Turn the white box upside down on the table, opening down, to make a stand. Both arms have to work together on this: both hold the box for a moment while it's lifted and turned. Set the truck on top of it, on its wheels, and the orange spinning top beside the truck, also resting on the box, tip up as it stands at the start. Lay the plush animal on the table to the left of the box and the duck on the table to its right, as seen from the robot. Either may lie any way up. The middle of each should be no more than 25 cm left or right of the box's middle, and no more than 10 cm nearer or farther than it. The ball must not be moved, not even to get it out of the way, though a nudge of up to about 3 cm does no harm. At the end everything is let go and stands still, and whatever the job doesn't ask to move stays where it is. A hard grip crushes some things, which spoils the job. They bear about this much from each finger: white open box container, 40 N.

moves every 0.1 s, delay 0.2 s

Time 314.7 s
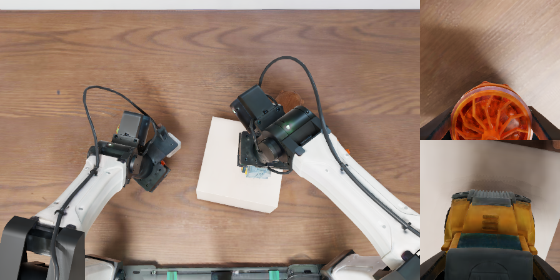C570 R527685307495598517600506495057 L468714307521596517573497432051

R510517500498502493490 L503484511505500498490
R510517500498502493530 L503484511505500498490
R510517500498502493530 L503484511505500498490
R508514500499502495524 L502486510504500498490
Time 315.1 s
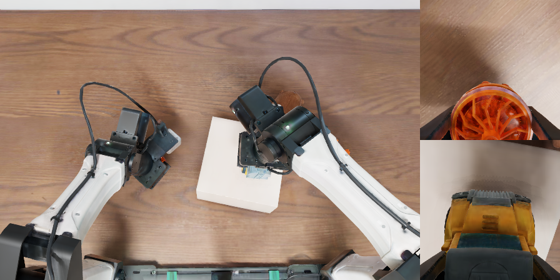C570 R527685307496598517600505494059 L468712308521596519573498432051

R506508500500501497500 L501490507503500499490
R503504500 L501495502
R502501500
hold
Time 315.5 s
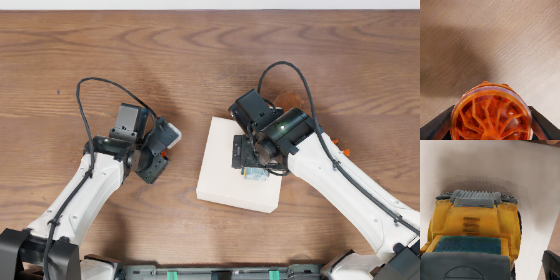C570 R529689307501599516600501493085 L469708311522595523573499432051

R500492499
R500483498
R501469503500501500500
R500455511502502502500
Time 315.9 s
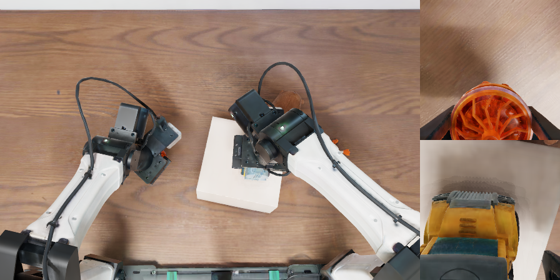C570 R530689306502599515600499493085 L469708311522595523573500432051

R499453516504502503500
R505465526504505503500
R513476535503507502500
R518482541502509501500
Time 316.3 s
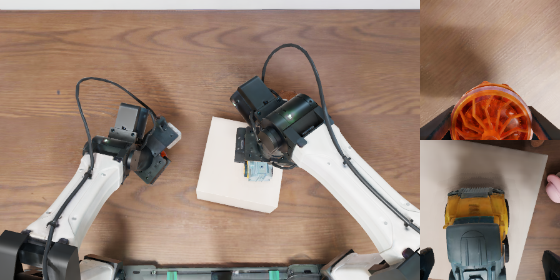C570 R530678307503599514600499491085 L469708311522595523573500432051

R513485530501505501500
R512490531502504502500
R514494534502505502500
R518498539501507501500
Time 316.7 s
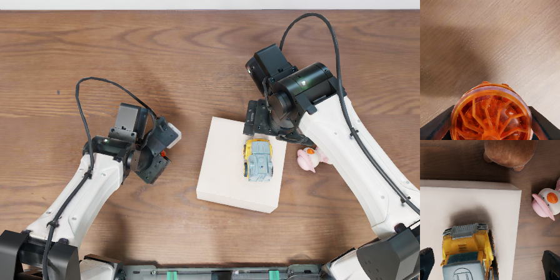C570 R535675318504599515598499480085 L469708311522595523573499432051

R513498530501505501500
R512504528501505502506
R512509530502506502506
R514513535503507502500
